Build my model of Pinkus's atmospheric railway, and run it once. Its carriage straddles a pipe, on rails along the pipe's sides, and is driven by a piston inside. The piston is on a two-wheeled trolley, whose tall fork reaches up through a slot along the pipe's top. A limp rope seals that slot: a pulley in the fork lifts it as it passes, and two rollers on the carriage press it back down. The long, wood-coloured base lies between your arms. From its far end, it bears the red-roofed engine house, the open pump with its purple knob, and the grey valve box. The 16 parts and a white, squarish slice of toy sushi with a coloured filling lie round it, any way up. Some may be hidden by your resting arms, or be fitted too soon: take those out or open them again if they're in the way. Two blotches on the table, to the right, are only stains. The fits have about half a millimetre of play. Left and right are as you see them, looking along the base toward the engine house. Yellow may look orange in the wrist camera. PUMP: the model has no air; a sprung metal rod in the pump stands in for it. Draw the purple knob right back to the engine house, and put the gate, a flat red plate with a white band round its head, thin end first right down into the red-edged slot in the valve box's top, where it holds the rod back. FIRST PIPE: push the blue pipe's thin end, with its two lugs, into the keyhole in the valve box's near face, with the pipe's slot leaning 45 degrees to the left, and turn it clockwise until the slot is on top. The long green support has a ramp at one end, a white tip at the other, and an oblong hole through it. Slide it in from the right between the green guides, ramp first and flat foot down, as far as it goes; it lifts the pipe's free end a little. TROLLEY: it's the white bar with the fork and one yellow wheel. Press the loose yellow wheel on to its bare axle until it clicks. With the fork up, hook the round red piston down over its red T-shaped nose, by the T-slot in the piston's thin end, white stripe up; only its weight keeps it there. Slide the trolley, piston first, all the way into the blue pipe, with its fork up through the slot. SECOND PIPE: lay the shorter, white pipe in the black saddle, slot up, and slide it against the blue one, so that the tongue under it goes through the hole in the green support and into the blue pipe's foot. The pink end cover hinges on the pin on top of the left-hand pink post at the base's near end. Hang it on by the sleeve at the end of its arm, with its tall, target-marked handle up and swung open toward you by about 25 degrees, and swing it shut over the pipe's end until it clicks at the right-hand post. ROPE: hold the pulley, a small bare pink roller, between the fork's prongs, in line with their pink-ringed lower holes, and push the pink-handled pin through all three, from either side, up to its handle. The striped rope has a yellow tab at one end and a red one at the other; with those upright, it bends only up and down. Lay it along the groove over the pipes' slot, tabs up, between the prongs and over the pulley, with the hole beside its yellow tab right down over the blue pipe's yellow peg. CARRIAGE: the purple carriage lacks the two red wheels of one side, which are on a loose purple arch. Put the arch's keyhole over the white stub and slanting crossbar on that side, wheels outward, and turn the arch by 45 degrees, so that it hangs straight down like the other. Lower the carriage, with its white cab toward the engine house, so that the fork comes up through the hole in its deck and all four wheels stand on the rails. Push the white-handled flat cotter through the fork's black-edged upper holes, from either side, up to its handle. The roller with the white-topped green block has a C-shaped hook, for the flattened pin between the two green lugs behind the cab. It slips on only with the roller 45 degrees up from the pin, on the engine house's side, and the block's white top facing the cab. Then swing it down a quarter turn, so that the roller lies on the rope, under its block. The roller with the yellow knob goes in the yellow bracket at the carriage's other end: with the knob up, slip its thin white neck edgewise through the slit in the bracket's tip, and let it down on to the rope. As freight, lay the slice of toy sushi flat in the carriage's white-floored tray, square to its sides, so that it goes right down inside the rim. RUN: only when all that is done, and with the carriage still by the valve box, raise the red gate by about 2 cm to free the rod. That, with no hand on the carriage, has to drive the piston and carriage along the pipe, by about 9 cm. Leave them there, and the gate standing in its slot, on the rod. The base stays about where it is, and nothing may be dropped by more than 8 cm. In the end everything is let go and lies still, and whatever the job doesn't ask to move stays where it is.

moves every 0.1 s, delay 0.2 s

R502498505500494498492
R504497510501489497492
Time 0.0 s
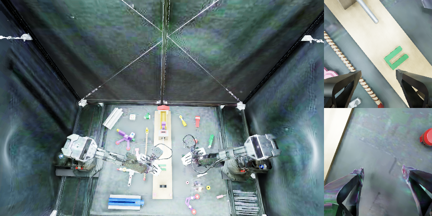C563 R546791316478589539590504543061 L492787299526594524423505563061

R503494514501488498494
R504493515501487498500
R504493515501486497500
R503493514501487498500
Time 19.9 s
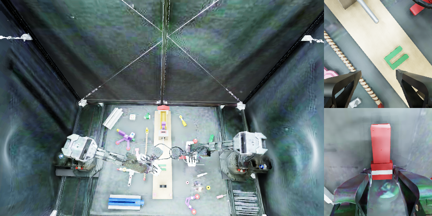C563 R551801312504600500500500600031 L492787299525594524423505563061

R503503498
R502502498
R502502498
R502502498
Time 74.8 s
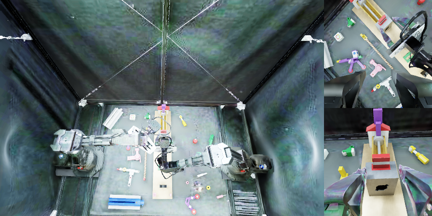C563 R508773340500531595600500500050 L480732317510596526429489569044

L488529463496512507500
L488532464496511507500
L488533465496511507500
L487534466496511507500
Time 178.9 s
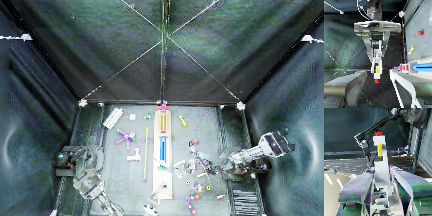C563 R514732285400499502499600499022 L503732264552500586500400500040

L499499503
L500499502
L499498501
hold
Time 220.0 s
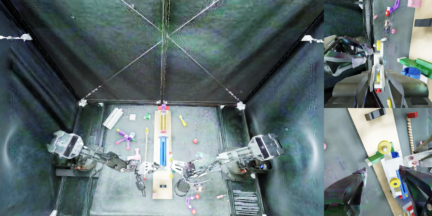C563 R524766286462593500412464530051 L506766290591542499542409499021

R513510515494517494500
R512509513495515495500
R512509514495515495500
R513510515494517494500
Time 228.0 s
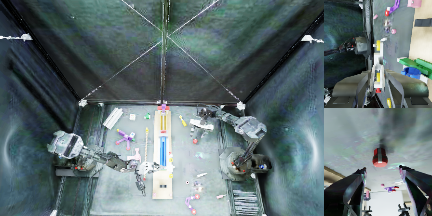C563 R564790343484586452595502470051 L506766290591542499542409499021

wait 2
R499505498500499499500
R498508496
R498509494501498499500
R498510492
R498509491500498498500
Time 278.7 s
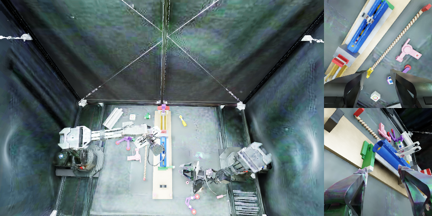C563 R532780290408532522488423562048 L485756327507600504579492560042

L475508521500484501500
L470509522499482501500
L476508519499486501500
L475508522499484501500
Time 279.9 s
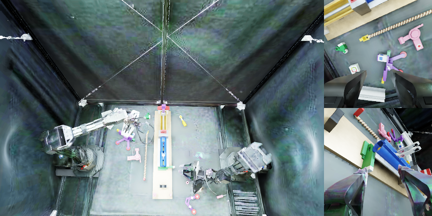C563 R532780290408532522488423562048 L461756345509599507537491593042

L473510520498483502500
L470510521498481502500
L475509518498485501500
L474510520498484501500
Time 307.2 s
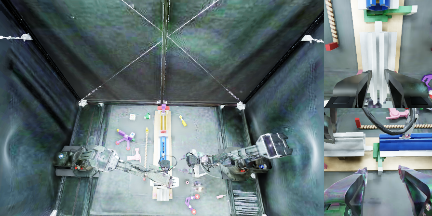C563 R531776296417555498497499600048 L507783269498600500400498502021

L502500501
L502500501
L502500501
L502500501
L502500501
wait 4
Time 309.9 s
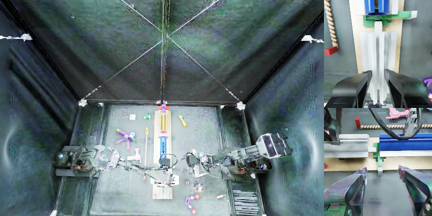C563 R531776296417555498498499600048 L507784271497600499400497503021

hold
hold
hold
hold
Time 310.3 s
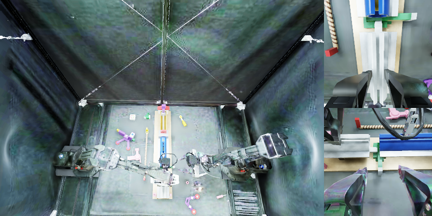C563 R531776296417555498498499600048 L507784272497600500400497503021

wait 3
L500500503
L500500507
L500500510
L500499511
L500500507
L499500505
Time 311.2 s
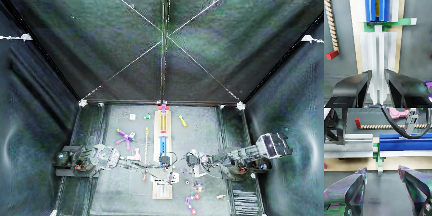C563 R531776296417555498498499600048 L507784275497600500400497502021

L499500504
L499500504499500501490
L499499504
L499500506
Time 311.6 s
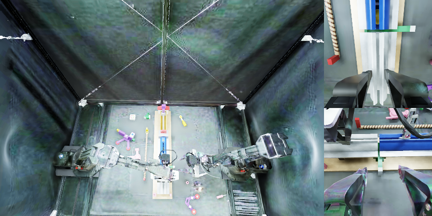C563 R531776296417555498498499600048 L507784277497600500400497502021

L499500507
L500500507
L500501507
L500501506
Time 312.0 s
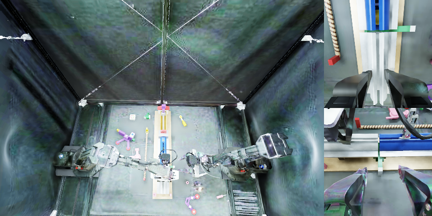C563 R531776296417555498498499600048 L507784277497600499400497503021

L500501507
L500501507
L501500507
L500501506
L500500503
L500500503
L500500503
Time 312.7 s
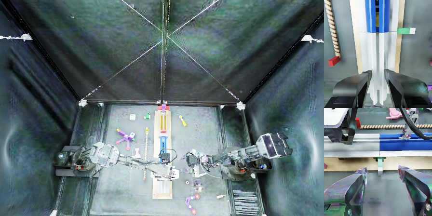C563 R531776296417555498498499600048 L507784278497600499400497503021

L500500503
L500500502
hold
L500500502
L500500502
L500500502
L500500503
L500500502
L500500501501499500520
L500500500501499500520
L500500499500500500517
L499500487
L498493478498503500500
L498487476498504499500
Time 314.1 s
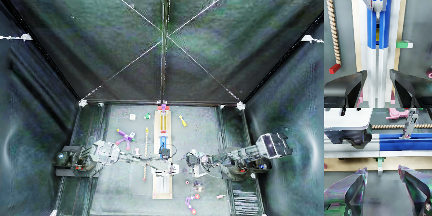C563 R531776296417555498498499600048 L508784285496600501400496498039

L500475475498504498500
L502465475498504498500
L502470475498504497500
L501481475498504497500
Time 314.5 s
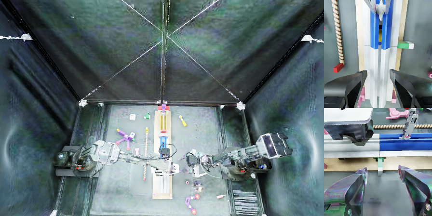C563 R531776296417555498498499600048 L507781285494600501400494498040

L502489474498504497500
L501490474497504497500
L501492475497504497500
L501492474497504497500
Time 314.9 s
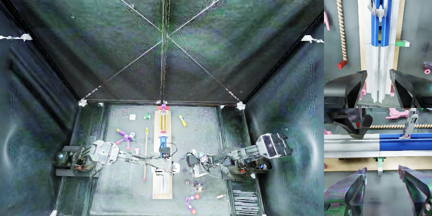C563 R531776296417555498498499600048 L507776285494600502400494498040

L501493479498504498500
L500495485499503498500
L500498494
hold
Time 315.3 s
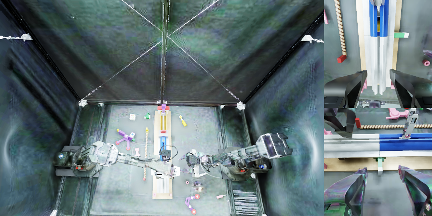C563 R531776296417555498498499600048 L507775280496600500400496501040

hold
L499502501
L499502501
L499502501
L499502501
hold
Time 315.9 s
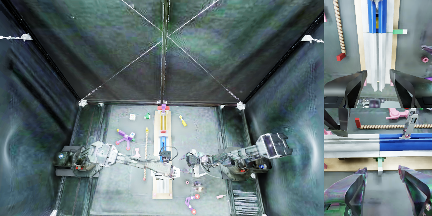C563 R531776296417555498498499600048 L508774279497600500400497502040

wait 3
L490504505500507500500
L480507511500515500500
L475506515500520499500
L474506518500520499500
L473507519500519499500
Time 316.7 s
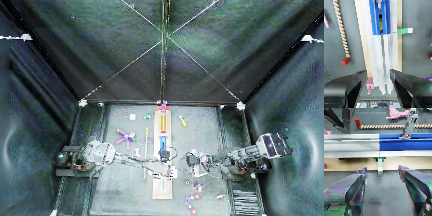C563 R531776296417555498498499600048 L503776280496600500401496514040

L473508520500519500500
L473508520500520499500
L473509520500520499500
L473510520500520499500
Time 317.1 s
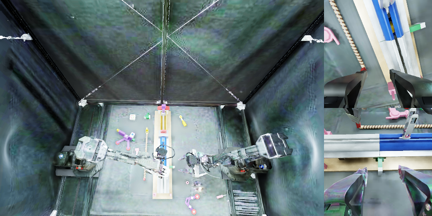C563 R531776296417555498498499600048 L493778286497600501408497539040

L473510520500519500500
L473510519500519500500
L473510518500520500500
L474510518500520499500
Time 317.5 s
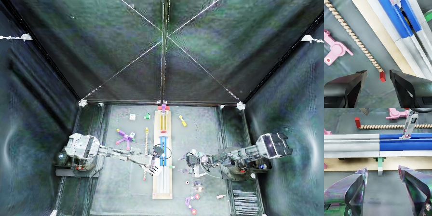C563 R531776296417555498498499600048 L483781292498600501421498562040

L473510519500520499500
L472511519500519500500
L473511519501519500500
L472512518500519500500
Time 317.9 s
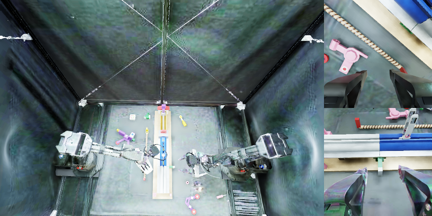C563 R531776296417555498498499600048 L473784297499600501440498580040

L473512518500520500500
L474511517500518501500
L478510515500515501500
L482509512500512500500
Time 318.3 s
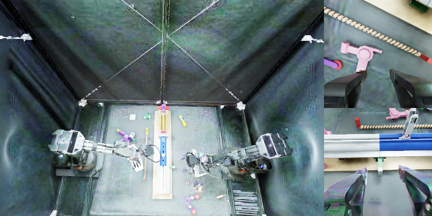C563 R531776296417555498498499600048 L464787303500600502463499593040

L489508509500507500500
L490507507500506501500
L491507507500506501500
L491507507500506501500
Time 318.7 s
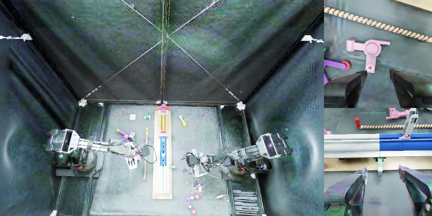C563 R531776296417555498498499600048 L458788306501600502476499597040

L492506507500505501500
L492507506500505502500
L492506506500505501500
L492506506500505501500
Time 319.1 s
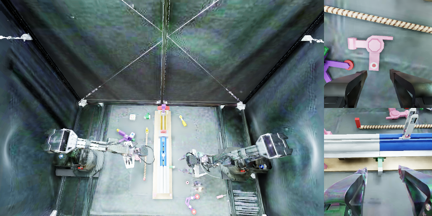C563 R531776296417555498498499600048 L455789308501600502484499599040

L494506505
L497505504
L499504502
L500504502
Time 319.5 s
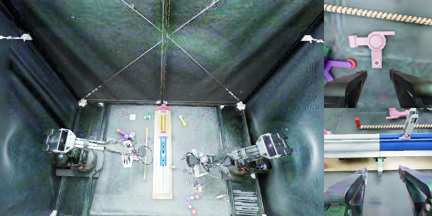C563 R531776296417555498498499600048 L453790309502600502489498599040

L499504502
L499504502
L499504501
L499504501
L500503500
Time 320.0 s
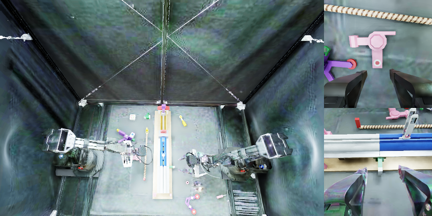C563 R531776296417555498498499600048 L453790309502600502489498599040

hold
hold
hold
hold
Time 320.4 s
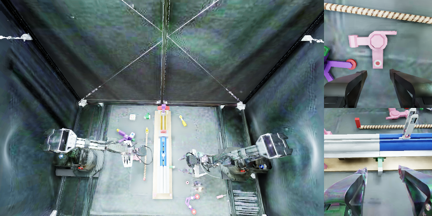C563 R531776296417555498498499600048 L453791309501600502489498599040

L500509500
L499516500
L500518500
L500516500
L500513500
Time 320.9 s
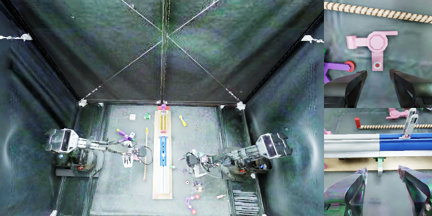C563 R531776296417555498498499600048 L453794309501600502489498599040

L500511500
L499510501
L499506501
L499506501
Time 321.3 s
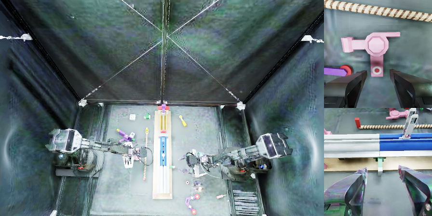C563 R531776296417555498498499600048 L453799309501600501490499599040

L499507500
L499508501
L500505501
L500503501
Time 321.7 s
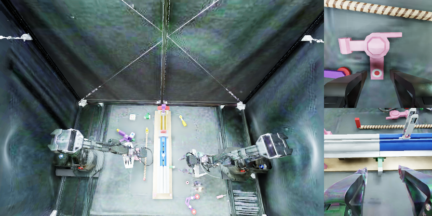C563 R531776296417555498498499600048 L453801309501600501489499599040

hold
hold
hold
hold
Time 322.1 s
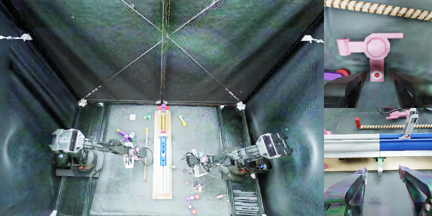C563 R531776296417555498498499600048 L453802309501600501490499599040

L499500500500499500460
L499500500500499500460
L499499500500500500474
L499500500500500500477
L499499500500500500477
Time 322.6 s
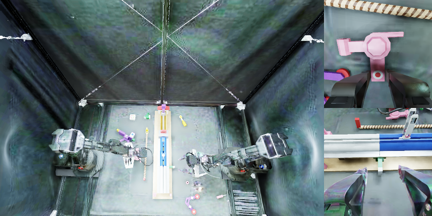C563 R531776296417555498498499600048 L453802309501600502490499599024

L500499500500499500477
hold
hold
hold
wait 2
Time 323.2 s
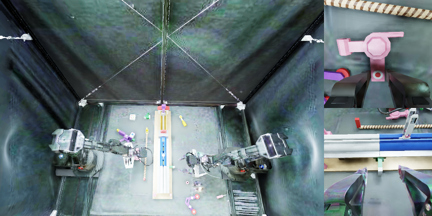C563 R531776296417555498498499600048 L453802310500600502489498599024

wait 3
L500484498
L499468496
L493471483500496499490
L490483470499493499490
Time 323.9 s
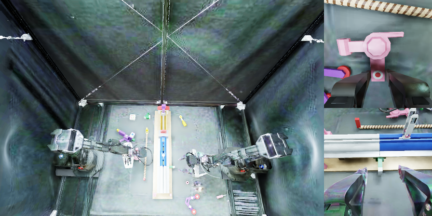C563 R531776296417555498498499600048 L452800310500600502488498599024

L485493460499493499490
L488498472499497500490
L487500472500497500490
L484501470500494501490
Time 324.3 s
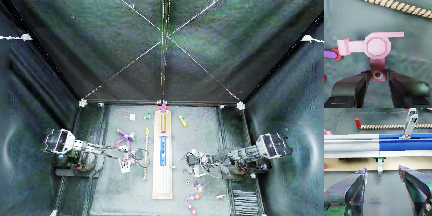C563 R531776296417555498498499600048 L448793301501600501479499598024

L482500465500494501490
L485501471500497501490
L490507480499498500490
L493513486
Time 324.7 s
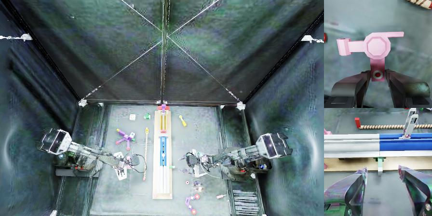C563 R531776296417555498498499600048 L443793291501600501470499595024

L494515489500499500490
L496514490
L496513492
L496511495
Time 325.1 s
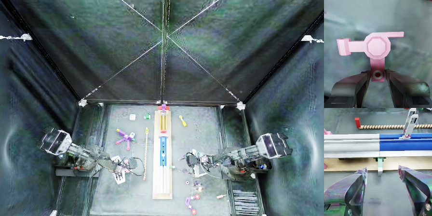C563 R531776296417555498498499600048 L441796287501600500467500594024

L497510496
L497511498
L498511498
L498511498
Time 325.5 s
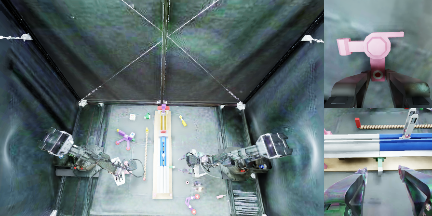C563 R531776296417555498498499600048 L440799285502600500467500594024

L498508498
L498505498
L498503499
L498503498
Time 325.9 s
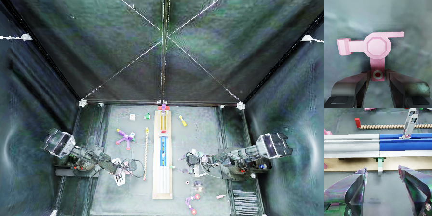C563 R531776296417555498498499600048 L440801285502600500467500594024

L498503498
L499502499
hold
hold
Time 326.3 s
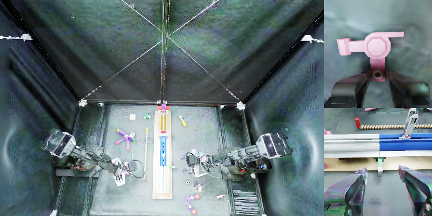C563 R531776296417555498498499600048 L440802285501600500467500595024

hold
hold
L500500499500499500520
L500500499500499500520
L500500500500500500517
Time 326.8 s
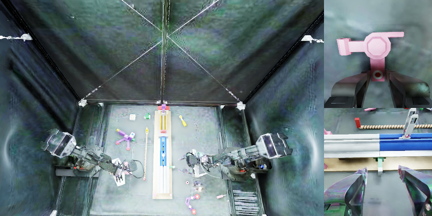C563 R531776296417555498498499600048 L440802285501600501468500595024

hold
hold
hold
hold
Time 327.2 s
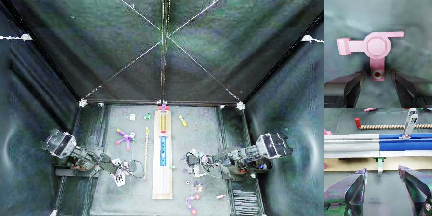C563 R531776296417555498498499600048 L440802285501600501468500595042

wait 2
L500493500
L500487500
L501475500
L503467499
L503475499
L503486499
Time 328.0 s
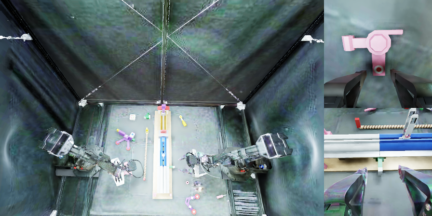C563 R531776296417555498498499600048 L439798285500600501467499594042

L503494499
L503496499
L503497499
L504497499
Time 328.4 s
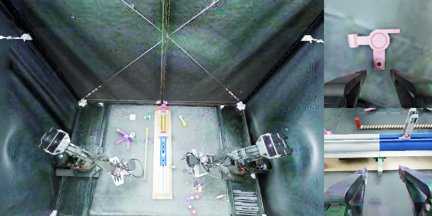C563 R531776296417555498498499600048 L439794285499600501467499594042

L503497499
L502498499
hold
hold
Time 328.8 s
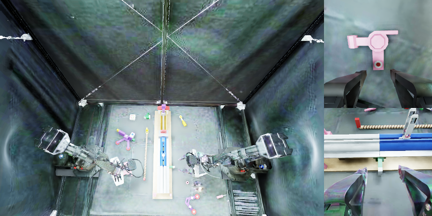C563 R531776296417555498498499600048 L440793285500600501467499595042

hold
L500500500502508501500
L499500500504516501500
L498500500505521502500
L497501499506522503500
L498501500506522503500
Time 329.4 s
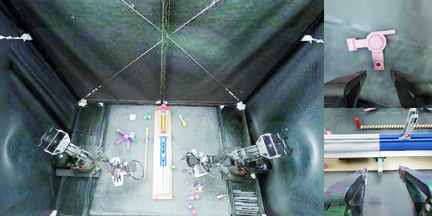C563 R531776296417555498498499600048 L440792285500600503479497598042

L498502500506522503500
L498502500506522502500
L498501500507522502500
L498501500507522502500
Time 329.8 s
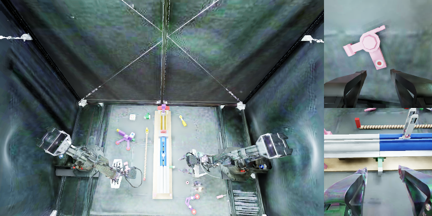C563 R531776296417555498498499600048 L439792285499600510506490599042

L498502500506522503500
L499502500506522503500
L499501500506522502500
L498501500507522502500
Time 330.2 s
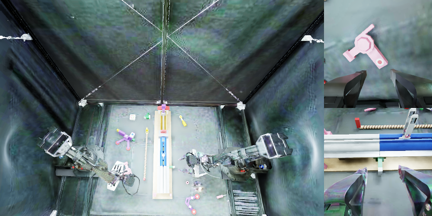C563 R531776296417555498498499600048 L439792285501599517533484593042

L498501500507522502500
L497502501507523503500
L497502501506522503500
L496503501507522503500
